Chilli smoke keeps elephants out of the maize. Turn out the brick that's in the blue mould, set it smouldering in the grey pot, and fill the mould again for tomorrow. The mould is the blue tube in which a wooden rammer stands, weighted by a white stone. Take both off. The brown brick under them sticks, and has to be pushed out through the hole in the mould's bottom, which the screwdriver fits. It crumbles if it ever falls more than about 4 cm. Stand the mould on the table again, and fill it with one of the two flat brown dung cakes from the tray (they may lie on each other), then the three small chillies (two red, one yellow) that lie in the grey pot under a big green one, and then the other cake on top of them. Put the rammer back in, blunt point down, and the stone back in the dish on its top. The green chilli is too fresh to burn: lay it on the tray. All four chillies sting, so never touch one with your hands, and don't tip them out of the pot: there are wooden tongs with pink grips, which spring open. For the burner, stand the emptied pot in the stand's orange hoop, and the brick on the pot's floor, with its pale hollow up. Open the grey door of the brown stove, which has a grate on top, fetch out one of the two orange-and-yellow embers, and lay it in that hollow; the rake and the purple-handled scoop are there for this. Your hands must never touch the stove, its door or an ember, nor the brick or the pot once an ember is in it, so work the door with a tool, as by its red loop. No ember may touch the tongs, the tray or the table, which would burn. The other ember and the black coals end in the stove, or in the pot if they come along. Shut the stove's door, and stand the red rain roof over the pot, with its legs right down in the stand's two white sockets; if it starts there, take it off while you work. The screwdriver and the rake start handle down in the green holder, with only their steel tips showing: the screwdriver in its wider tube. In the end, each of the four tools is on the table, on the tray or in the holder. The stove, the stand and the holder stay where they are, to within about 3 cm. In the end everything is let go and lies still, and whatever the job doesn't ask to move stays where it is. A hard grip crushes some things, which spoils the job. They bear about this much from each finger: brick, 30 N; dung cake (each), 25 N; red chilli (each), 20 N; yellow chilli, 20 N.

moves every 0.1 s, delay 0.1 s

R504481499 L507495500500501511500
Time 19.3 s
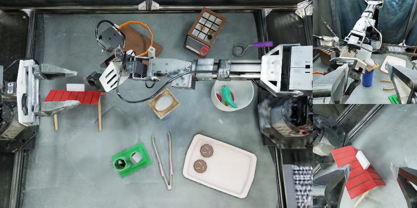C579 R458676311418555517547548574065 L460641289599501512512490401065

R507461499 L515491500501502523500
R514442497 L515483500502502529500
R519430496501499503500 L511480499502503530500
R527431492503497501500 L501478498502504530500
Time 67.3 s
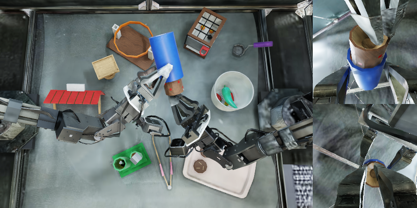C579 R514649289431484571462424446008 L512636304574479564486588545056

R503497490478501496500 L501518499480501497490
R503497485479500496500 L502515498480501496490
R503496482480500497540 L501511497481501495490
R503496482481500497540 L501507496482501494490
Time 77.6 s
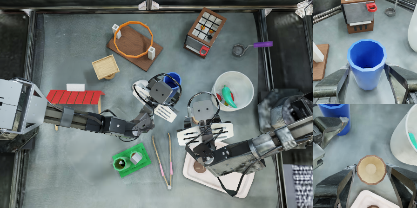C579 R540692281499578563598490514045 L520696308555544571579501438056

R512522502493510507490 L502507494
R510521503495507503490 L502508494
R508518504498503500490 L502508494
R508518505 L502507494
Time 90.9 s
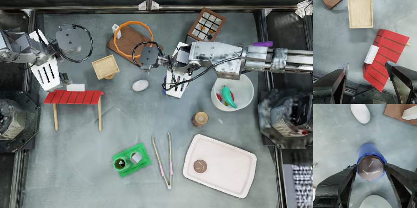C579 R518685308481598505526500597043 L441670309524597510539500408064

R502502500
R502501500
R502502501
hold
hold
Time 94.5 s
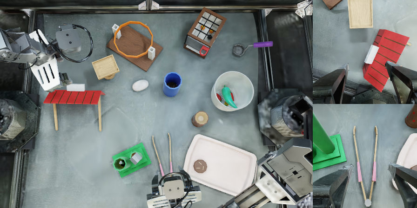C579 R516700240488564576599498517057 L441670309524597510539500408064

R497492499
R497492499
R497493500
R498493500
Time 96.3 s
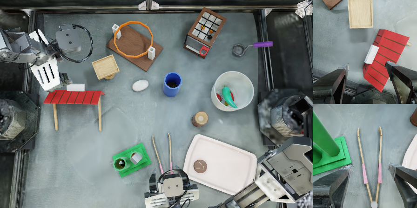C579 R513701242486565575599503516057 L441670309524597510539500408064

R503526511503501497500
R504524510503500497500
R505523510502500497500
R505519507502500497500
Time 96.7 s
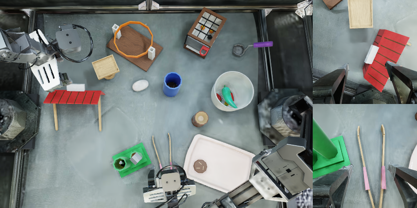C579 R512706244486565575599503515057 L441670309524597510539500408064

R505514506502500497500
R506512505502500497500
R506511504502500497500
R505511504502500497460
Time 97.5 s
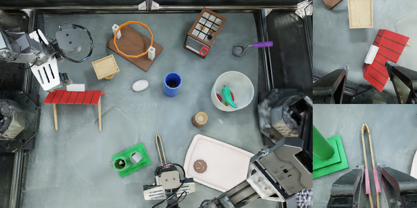C579 R512708246486564576599502516018 L441670309524597510539500408064

R503506501500500498482
R503506501500500498482
R503505501
R503505501
R503505501
R503505501
R503505501
R503505501
R503505501
R503505501
R503505501
R503505501
R503505501
R503505501
R503505501
R503490501
R504475501
R504458502
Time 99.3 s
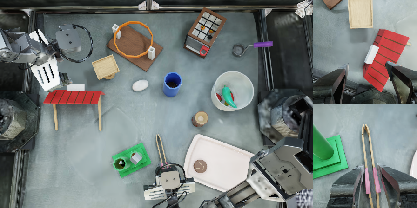C579 R514708246489563577599499516018 L441670309524597510539500408064

R500440500497500501490
R499429500496500502490
R499425501495500503490
R498422501495500503490
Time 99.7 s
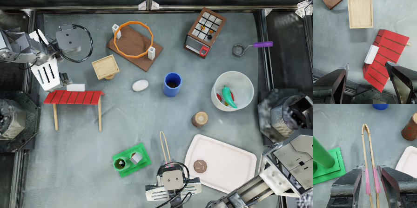C579 R516690247490564576599496516018 L441670309524597510539500408064

R498420500495500503490
R501423503494499503490
R504426505492499503490
R512438514488499503490
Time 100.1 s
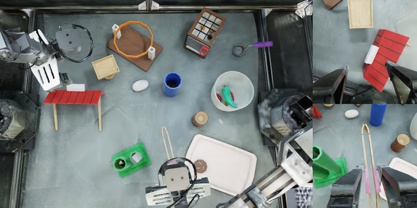C579 R516669248490567573598496517018 L441670309524597510539500408064

R519449522485499502490
R529465533481498500490
R537478539479497499490
R541487544479498498490
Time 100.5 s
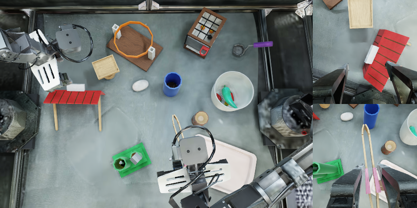C579 R524655257491580560598497519018 L441670309524597510539500408064

R543493545479498498490
R543496544480497498490
R543497544480497498490
R543498543480497498490
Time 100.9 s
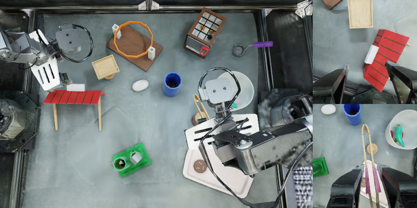C579 R540653274494592538597497523018 L441670309524597510539500408064

R543500543480498498490
R541504542479498498490
R539507539478498498490
R534516535478498497490
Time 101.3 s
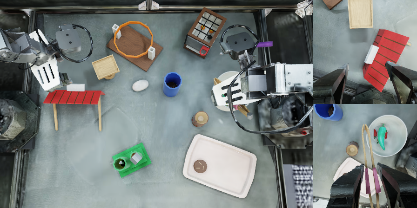C579 R557654292498599510596499529018 L441670309524597510539500408064

R530523530478498497490
R516517517486499498515
R505508506493501500515
R497502499498499500511
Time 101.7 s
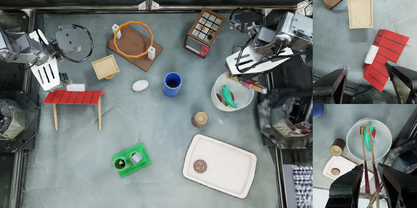C579 R565660301501600493596501529026 L441670309524597510539500408064

R497501500
R496501500
R497501500
R497500500
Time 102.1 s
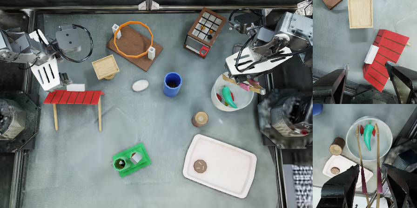C579 R565660300502600492596501529033 L441670309524597510539500408064

R497499500
R497499500
R498499500
R498498500
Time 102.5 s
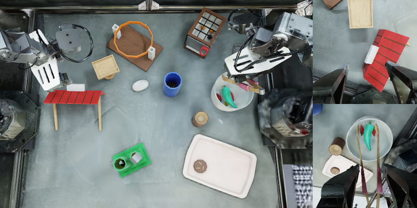C579 R565661300502600491595501530033 L441670309524597510539500408064

R498498500
R498498500
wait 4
R506504488497498499500
R512507475495496498500
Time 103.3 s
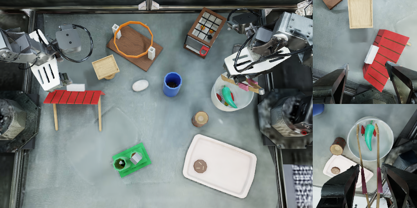C579 R564660300501600491595501531033 L441670309524597510539500408064

R517511466494495497500
R520513464494495496500
R519518469494496496500
R517522474495497496500
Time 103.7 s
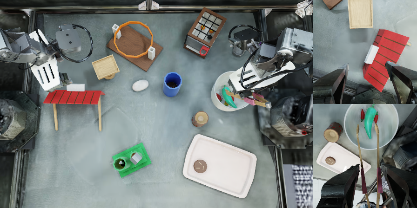C579 R570664288505599484593501537033 L441670309524597510539500408064

R512529482497498497500
R509534488498499497500
R506536493
R505536496
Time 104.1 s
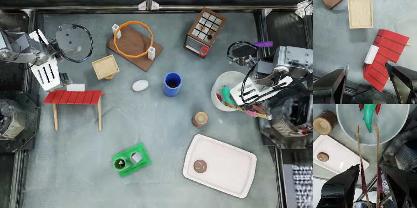C579 R572672284507598482592501540033 L441670309524597510539500408064

R505531498
R505527498
R506523498
R506520498
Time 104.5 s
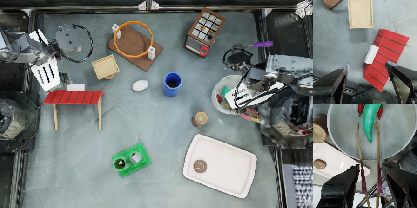C579 R571681284507598482592501539033 L441670309524597510539500408064

R506514498
R505508498
R505505498
R506505498
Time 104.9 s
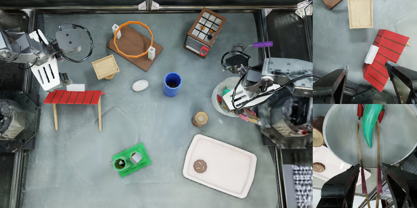C579 R571684284507598482592500538033 L441670309524597510539500408064

R506504498499500498467
R506504498499500498467
R504503499499500499476
R503502499499500499476
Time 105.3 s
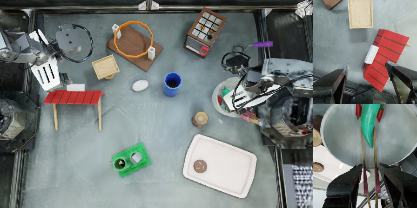C579 R572685283508598482592500539024 L441670309524597510539500408064

R501501500500500500476
R502501500
R502501500
hold
hold
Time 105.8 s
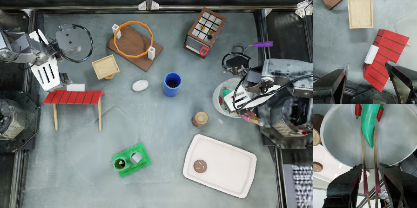C579 R573685283508598481592500539024 L441670309524597510539500408064

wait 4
R499496502
R499492503
R498488504
R495485504
R493483504
R492481505
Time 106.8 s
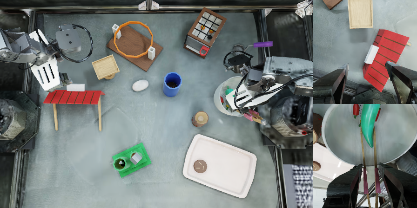C579 R574683284510598481592498539024 L441670309524597510539500408064

R493475504
R493469504
R493459503
R494452502
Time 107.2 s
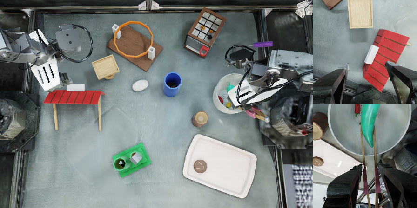C579 R573675285510598481592498539024 L441670309524597510539500408064

R496449497500498502490
R497450492501496503490
R499461479501491503490
R500471468501485504490
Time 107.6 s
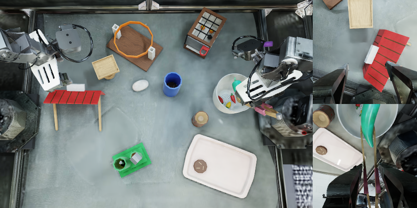C579 R574661283511598482591498542024 L441670309524597510539500408064

R502486456501480504490
R503495449502477505490
R504506445501475505490
R506514446501475504490
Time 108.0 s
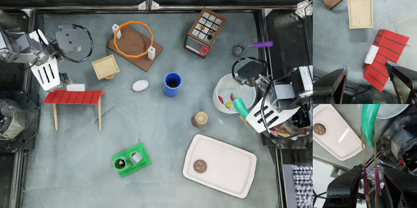C579 R575657268511598486579500562024 L441670309524597510539500408064

R506521449501477503490
R506525450502478503490
R505530452502479503490
R505533453501479502490
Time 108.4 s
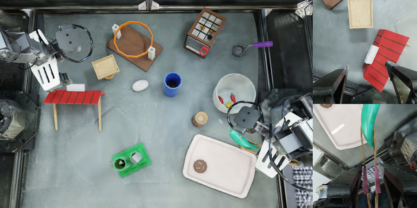C579 R578664250511599491558501582024 L441670309524597510539500408064

R504534460501482502490
R504535466501485502490
R503533477500491502490
R502531485500494501490
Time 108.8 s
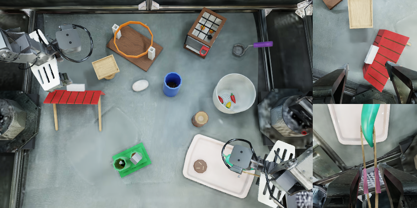C579 R580679236511599495538501592024 L441670309524597510539500408064

R500526492
R500523495
R500518497
R500514497
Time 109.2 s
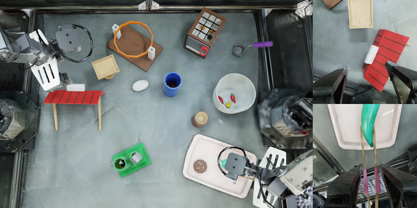C579 R580688235510599496537500593024 L441670309524597510539500408064

R500508498
R500503497
R500500497
R500499497
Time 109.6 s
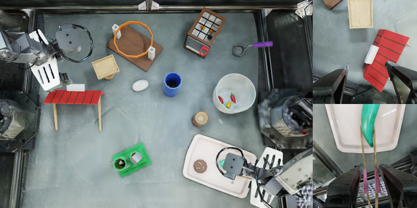C579 R580690235510599496537500593024 L441670309524597510539500408064

R500499497
R501499497
R500499498
R500499498
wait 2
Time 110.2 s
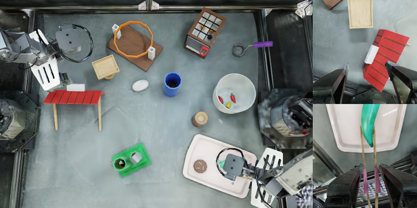C579 R581690234510599495536500593024 L441670309524597510539500408064

hold
R500499499500500500514
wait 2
R499499500500501500489
R499499500500501500487
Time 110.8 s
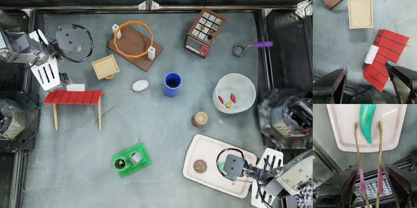C579 R581690234511599496536500593035 L441670309524597510539500408064

R499499500500500500491
hold
hold
hold
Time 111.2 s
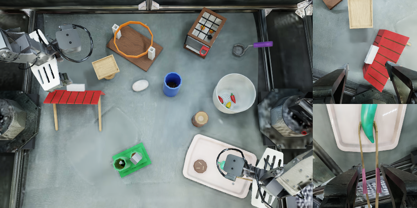C579 R581690234511599495536500593029 L441670309524597510539500408064

R499500500499500500507
hold
hold
hold
R501492500
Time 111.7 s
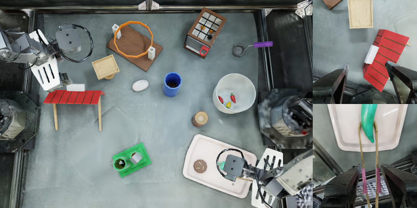C579 R581690234511599495536501593029 L441670309524597510539500408064

R504483499
R504474498
R504469498
R503462499500501501490
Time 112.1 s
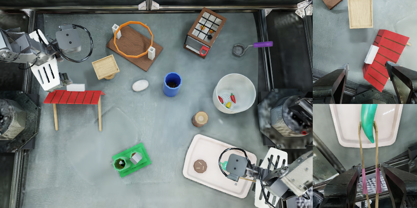C579 R581684234511599495536501593029 L441670309524597510539500408064

R501455501501502501490
R500449505501504501490
R498446509501506501490
R495453519501511502490
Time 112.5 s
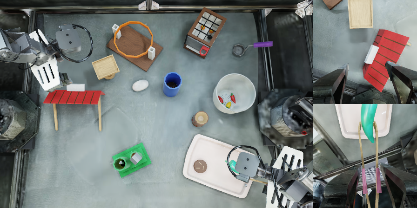C579 R582666235510599495540500592029 L441670309524597510539500408064

R491459529502515502490
R487473542502520503490
R485483551503523503490
R483492559503524503490
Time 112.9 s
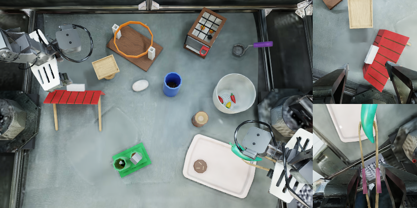C579 R578655246507600495555500583029 L441670309524597510539500408064

R483497562504524502490
R484501564504524501490
R485504564504523501490
R486509562503524501490
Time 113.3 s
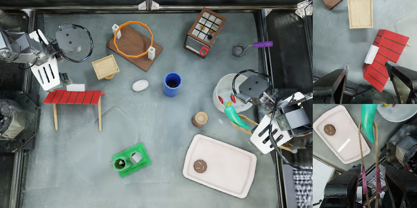C579 R570653267501600497577501563029 L441670309524597510539500408064

R486512559503525501490
R487521553503525500490
R488530548503524500490
R494524528502515500508
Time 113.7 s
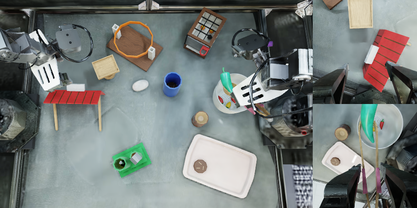C579 R563658290497600501594503533029 L441670309524597510539500408064

R499514512501507499500
R502507502
R503506500
R503505500
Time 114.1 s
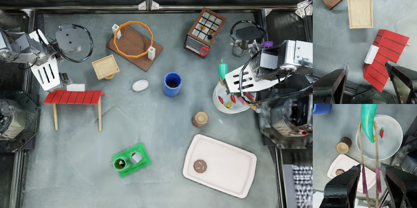C579 R562660293496600502596503528029 L441670309524597510539500408064

R503505500
R502504500
R501502500
hold
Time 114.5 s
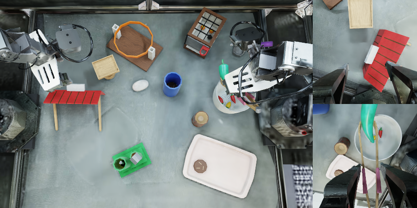C579 R563661293497600502596502528029 L441670309524597510539500408064

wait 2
R510505500490498496500
R519509500481495493500
R525512503475496491500
R526514501474497491500
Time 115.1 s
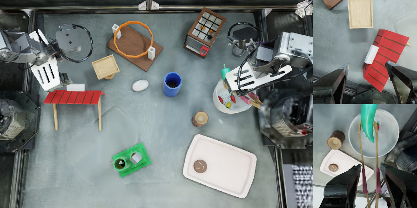C579 R568664293506599485594500533029 L441670309524597510539500408064

R522518500477498493500
R518521499480498494500
R511527498486498496500
R507531498491499498500
